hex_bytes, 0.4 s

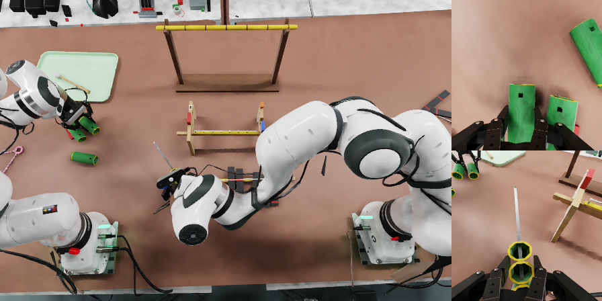R -189 945 255, -27 74 62, 87 -9 49, 40. L -601 1020 508, 19 98 -9, -60 4 -80, 40. Camera 1039, -2 93 36, 100 2 0

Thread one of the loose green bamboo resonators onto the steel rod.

7DB7FE8257FC7F7800FFF800800800800800800FFE
